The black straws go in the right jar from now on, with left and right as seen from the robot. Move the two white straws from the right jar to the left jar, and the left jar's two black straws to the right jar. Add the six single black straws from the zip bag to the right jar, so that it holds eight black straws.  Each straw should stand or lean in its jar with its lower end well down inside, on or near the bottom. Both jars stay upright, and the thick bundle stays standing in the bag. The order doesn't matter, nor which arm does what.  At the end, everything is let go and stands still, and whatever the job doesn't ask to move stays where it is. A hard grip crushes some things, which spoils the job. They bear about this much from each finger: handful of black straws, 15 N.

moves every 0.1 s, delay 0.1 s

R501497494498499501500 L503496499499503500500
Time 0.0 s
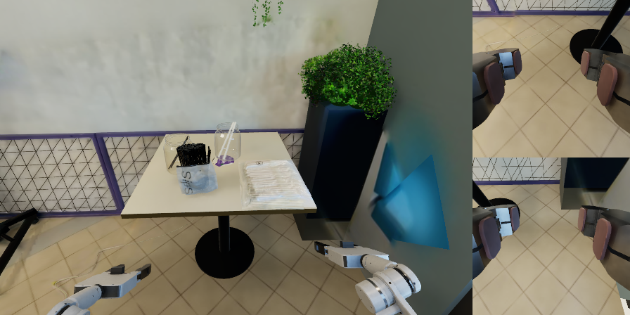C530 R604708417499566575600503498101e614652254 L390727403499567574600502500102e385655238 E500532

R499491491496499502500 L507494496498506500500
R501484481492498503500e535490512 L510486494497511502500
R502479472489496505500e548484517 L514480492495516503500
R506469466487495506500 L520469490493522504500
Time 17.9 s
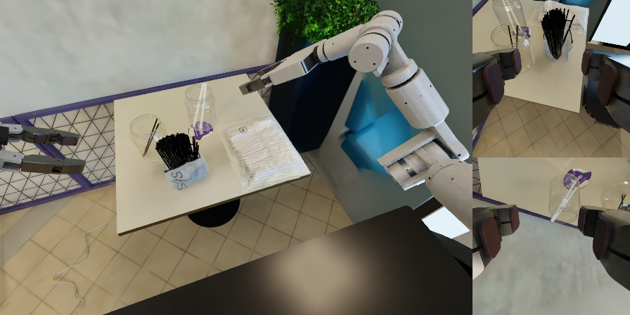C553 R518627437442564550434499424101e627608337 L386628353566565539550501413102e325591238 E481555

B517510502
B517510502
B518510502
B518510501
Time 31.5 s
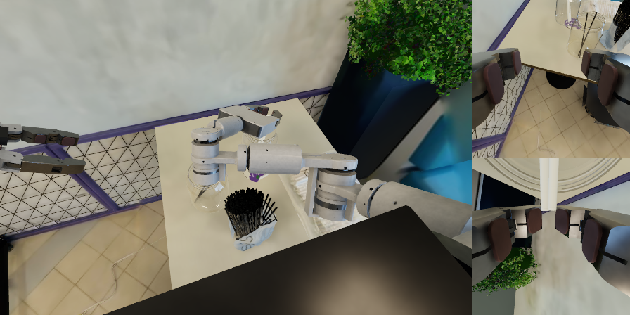C553 R534650421548547574416500554023e560612326 L384627349565565539551501414102e324589234 E481555

R501491496513505491500
R500495496510504492500
R499497496507503495500e483495491
R499498498504501498500e492494499
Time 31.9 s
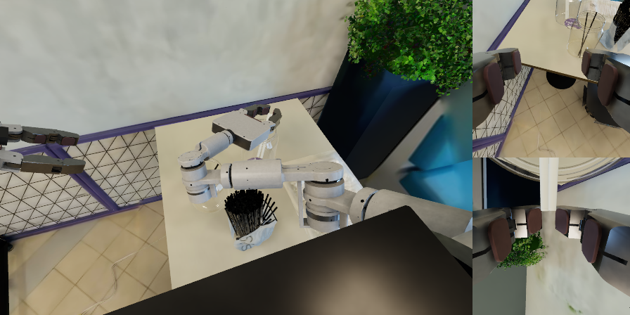C553 R535648419557529576420501560023e552612320 L384627349565565539551501414102e324589234 E481555

R500498500
L505500500499501501500
L511502501
R500499500500500500511 L523504502499502502500
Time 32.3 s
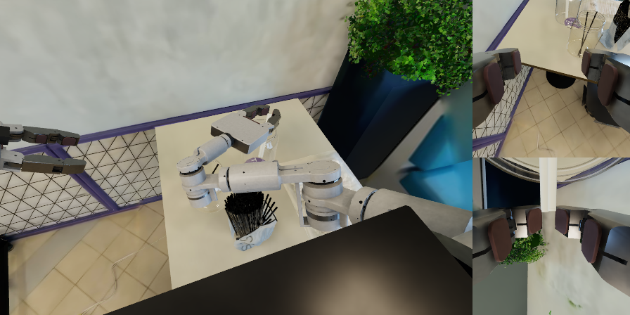C553 R534647419558527577420500560023e550611320 L385627350565565539551500414102e325589235 E481555

R500498500500500500511 L532507501498502504500
R500494500500500500516e499493506 L546510502498503505493
R500491500499500500512e500491508 L556511503498505506493
R500487501498497500515 L562512503497506507506
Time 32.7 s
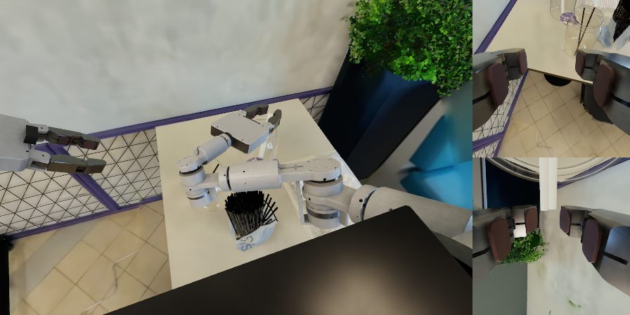C553 R534646418558527577420500560044e551611321 L400631350562570535548500412092e328590241 E481555

R500488500496495500510 L564511503497505507500
R501490500491489501509 L563511503498505507506
R501491499488485501505 L562511503498506507500
R505496499485481502500 L563511503497505506505
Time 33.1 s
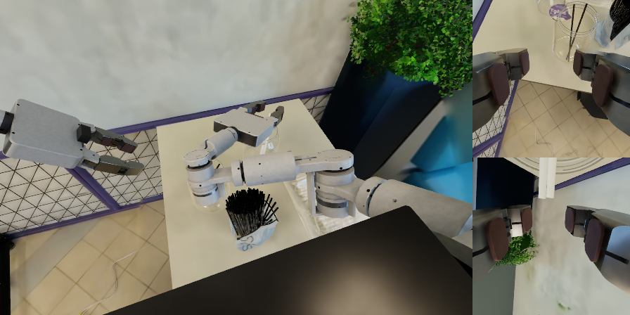C553 R533642418548535580413506549062e562610328 L426637352556578527542501409085e338590256 E481555

R504499499482478502500 L565511503497505506500
R505500499481477502500 L565512503497506507506
R504499499482477503500 L565512503497505507500
R505499499483476503500e556502504 L558513503498504506500
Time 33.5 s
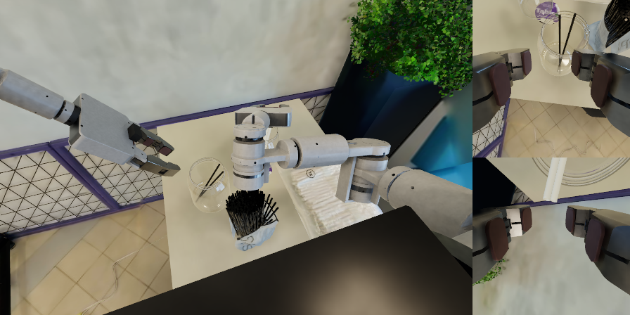C553 R534643417520558579402513516063e586610337 L452642354550584520536500407078e355587273 E481555

R505499499483476502500e551504499 L551515503498504505500e556503526
R505502497483475503506 L538514502498503504496e549509518
R505500499485474503506 L531511500498503502494
R508499500488474503500e547496495 L516509500499502501507
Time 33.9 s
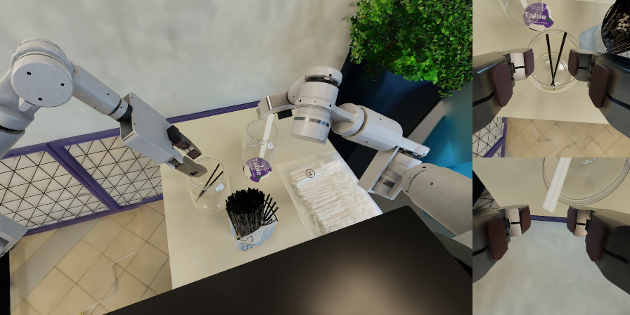C553 R533644415493576565403510479067e606610339 L469647355545588516532500405065e373587283 E481555

R506499500489473503500e538497493 L506507500
R505502499489474504500 L502503500500500500506e509509499
R505501500490475503500 Le509509499
R506500501492480503500 L503499500500500500505
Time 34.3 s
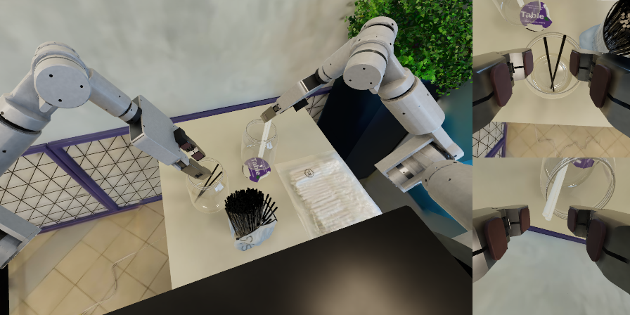C553 R535646413465585539423498436069e623606338 L473651356544589514531500405071e378589284 E481555

R503499501493483503500 L501500500
R502499501496489501500e494494507
R502498502498494501500e491498505
R499499500499497501500
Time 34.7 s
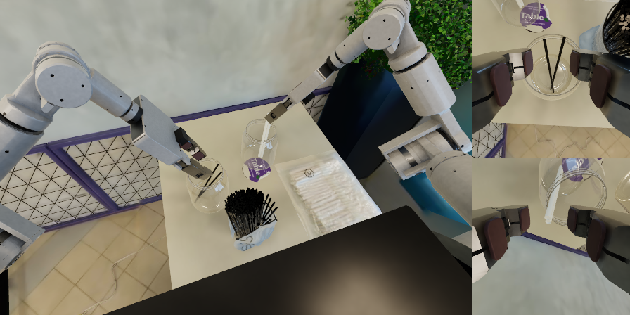C553 R536646414456587523439490421069e626602340 L473650356544588514531500405072e379590284 E481555

hold
hold
hold
hold
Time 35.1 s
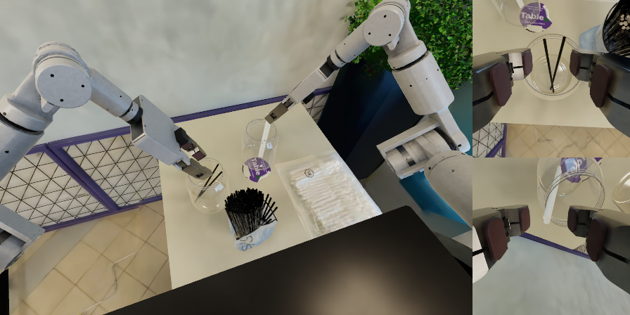C553 R536646413455587522441489420069e625602340 L473650356544588514531500405072e379590284 E481555

hold
hold
hold
hold
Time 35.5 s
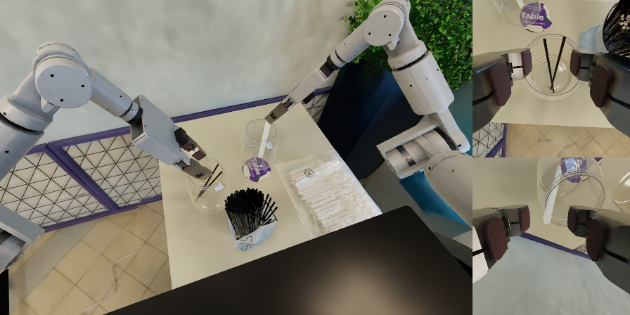C553 R536646413455587522441489420069e625602340 L473650356544588514531500405072e379590284 E481555

hold
hold
hold
hold
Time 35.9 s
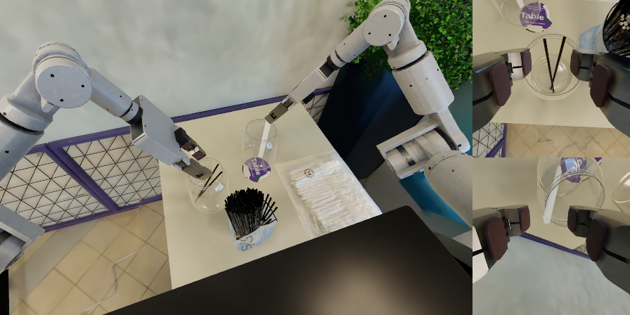C553 R536646413455587522441489420069e625602340 L473650356544588514531500405071e379590284 E481555

L500499500500500500506
hold
L500499500500500500506
hold
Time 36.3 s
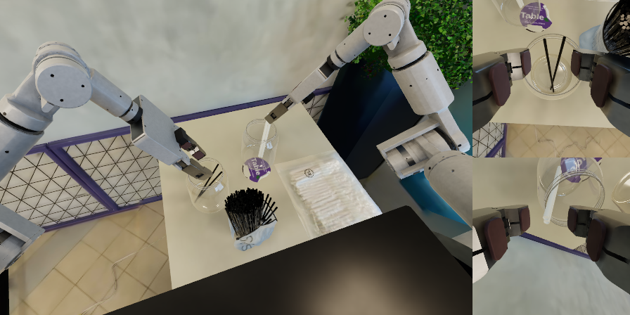C553 R536646413455587522441489420069e625602340 L473651356544588514531500405072e379590284 E481555

L500499500500500500506
hold
L500500500500500500506
hold
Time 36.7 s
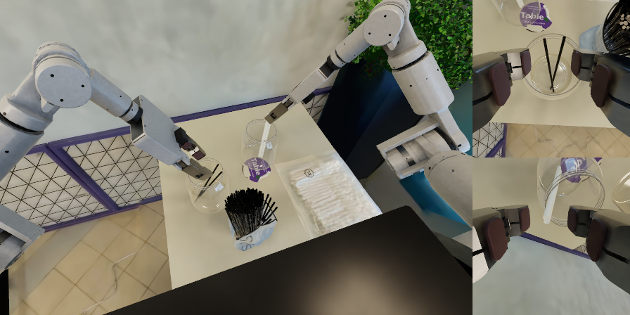C553 R536646413455587522441489420069e625602340 L473651356544588514531500405072e379590284 E481555

L500499500500500500505
hold
hold
hold
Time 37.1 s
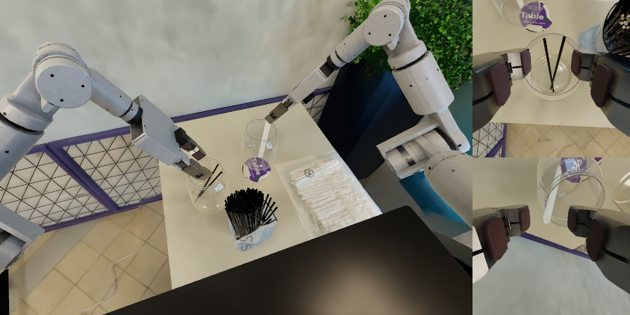C553 R536646413455587522441489420069e625602340 L473651356544589514531500405072e379590284 E481555

hold
hold
hold
hold
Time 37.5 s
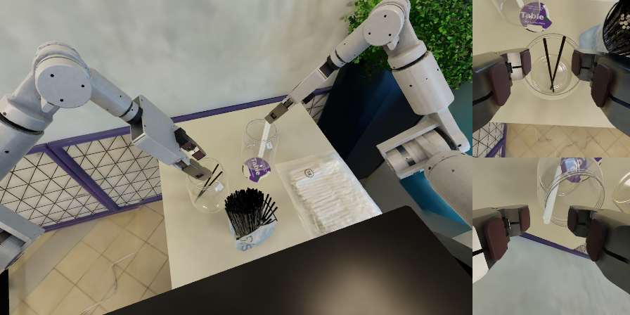C553 R536646413455587522441489420069e625602340 L473651356544589514531500405073e379590284 E481555

hold
hold
hold
hold
